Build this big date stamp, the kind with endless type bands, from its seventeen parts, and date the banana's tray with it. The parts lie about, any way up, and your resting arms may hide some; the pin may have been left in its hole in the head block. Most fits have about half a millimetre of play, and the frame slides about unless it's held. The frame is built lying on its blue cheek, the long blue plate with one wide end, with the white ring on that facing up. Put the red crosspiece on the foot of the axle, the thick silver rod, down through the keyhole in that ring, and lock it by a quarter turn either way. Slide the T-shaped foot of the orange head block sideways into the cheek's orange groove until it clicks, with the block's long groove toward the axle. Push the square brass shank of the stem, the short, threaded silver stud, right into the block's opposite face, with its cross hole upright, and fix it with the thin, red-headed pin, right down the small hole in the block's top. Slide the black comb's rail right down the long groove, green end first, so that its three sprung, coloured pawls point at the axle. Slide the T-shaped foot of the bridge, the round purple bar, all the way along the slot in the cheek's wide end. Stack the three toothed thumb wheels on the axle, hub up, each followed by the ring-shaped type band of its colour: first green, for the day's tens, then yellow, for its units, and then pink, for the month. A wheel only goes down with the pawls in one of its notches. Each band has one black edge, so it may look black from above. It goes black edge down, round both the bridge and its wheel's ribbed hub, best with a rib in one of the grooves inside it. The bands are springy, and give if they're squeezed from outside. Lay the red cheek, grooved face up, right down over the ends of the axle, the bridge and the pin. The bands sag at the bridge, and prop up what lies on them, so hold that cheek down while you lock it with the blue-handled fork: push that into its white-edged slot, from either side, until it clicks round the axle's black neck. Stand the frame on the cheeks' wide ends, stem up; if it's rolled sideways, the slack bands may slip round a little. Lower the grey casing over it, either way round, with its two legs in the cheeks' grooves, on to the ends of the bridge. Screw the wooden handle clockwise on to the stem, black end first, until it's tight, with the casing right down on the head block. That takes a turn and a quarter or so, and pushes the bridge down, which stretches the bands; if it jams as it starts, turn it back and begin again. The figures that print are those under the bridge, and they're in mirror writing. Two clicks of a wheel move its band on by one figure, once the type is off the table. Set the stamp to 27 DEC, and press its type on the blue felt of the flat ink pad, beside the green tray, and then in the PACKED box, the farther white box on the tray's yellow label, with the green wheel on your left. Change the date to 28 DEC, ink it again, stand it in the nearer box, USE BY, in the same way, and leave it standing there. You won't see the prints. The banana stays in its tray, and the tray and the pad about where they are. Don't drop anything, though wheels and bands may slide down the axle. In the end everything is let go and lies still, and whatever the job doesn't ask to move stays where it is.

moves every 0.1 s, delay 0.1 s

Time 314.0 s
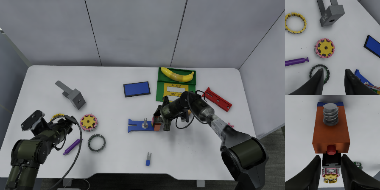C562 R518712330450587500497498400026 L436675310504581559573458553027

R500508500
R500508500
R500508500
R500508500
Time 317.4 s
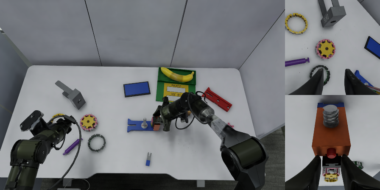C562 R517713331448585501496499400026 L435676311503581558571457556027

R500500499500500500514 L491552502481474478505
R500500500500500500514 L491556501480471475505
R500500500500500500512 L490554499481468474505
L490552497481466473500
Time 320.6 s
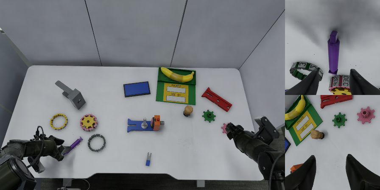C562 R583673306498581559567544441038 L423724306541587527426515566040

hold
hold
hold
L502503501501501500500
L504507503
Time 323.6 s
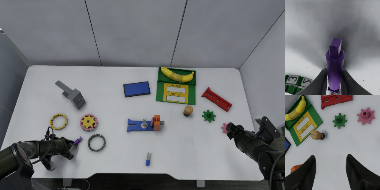C562 R583673306498580559568545441038 L429735309540587529426512566018

R486503513497483493508 L500485500
R479505519495475489508 L499476500501501501490
R473509523494468486508 L491473502502505507490
R471512523493467486500 L483476503502508513490
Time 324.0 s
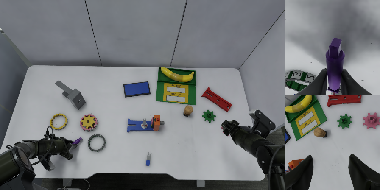C562 R580672310495581558580538454046 L429731309540587528427512567018

R467515524493463485506 L469482505503514523490
R464517524493460485505 L459485507504519530490
R460521522494458484507 L449483514507522536490
R458523521494457485500 L444479520509523539490
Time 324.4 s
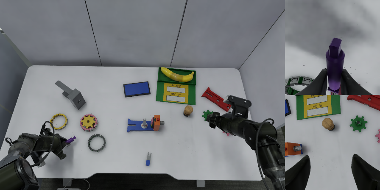C562 R570676320486587548597521489054 L420727309524594525440494579018

R457526518494456486506 L444471529511523540490
R456528517495456486500 L445465536513523540490
R455531513495455487506 L452457544515524539490
R454533511496455488505 L458451549517525538490
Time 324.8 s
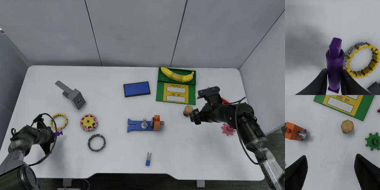C562 R554684329479592534591505542063 L402720318489593534477464591018

R456534507496458490506 L469446553518527536490
R458533504496461492500 L478443555518529535490
R457535501496460493506 L488442556518531534490
R455538499497458493500 L495442555517531534490
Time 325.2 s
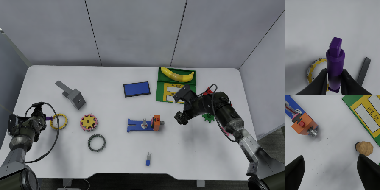C562 R542693334476594523567499574069 L395709332474581553516450585018

R456539496497458494506 L501444552516531535490
R459539494497461494505 L505445549515530536490
R466533492497467496507 L511450547514531538490
R479521492497480497500 L509463534511522529490
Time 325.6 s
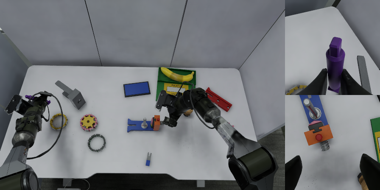C562 R527706335474596509524497597078 L396694350472559576566455560018

R483518491497483498500 L513465534510522532490
R485519492497487498500 L520470533510523532490
R484523491497487498500 L529473536511527535490
R486528491496491499500 L542482533511531532490
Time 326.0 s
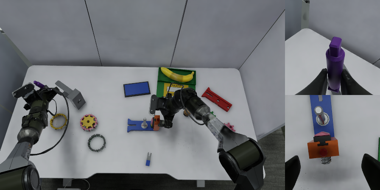C562 R523711335474596506510497599080 L401689358477547585589474538018

R488530492497495499500 L554491529510535529490
R490528495498498500500 L568505520507539523490
R492526494 L577516512505542519490
R494522493 L581526500502542513490
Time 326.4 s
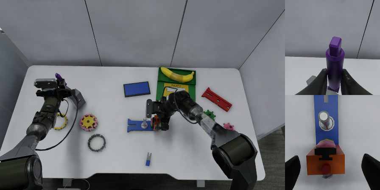C562 R520718334474596503505498600080 L418690367501536593600502498018

R495518493497499499500 L582531492500542509490
R496513493497499499500 L580535481498542505490
R498509492497499499500 L578537473496541503490
R498506493498500499460 L574538462495541501490
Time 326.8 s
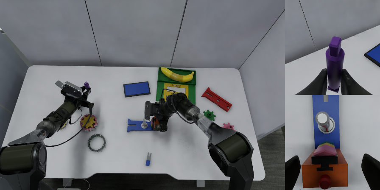C562 R519722334474597503504498600080 L447705363544543579584512447018

R498505493498500499460 L570538455493540499490
R498505493497500499460 L562534449492538497490
R499505493497500499460 L555531446492537496490
R500507493497499499460 L544524450493532496490
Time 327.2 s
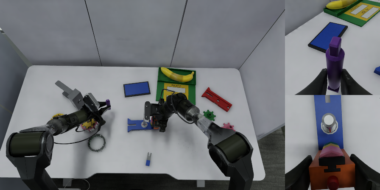C562 R518722334474596503504498600047 L466718349569549553558507418018

R501508492497499498460 L535519456494527496490
R503513490496499497460 L526512469496518496490
R505517488494499497490 L520508481497512496490
R505518487494499496490 L515504492500506497490
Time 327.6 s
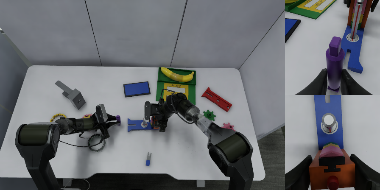C562 R518722334474596503504498600046 L477726335582550527533498405018

R505520486493499496490 L512501498501502498490
R505519487493500496490 L509498502
R505519487494499496490 L506497503
R505519488494499496490 L503497503
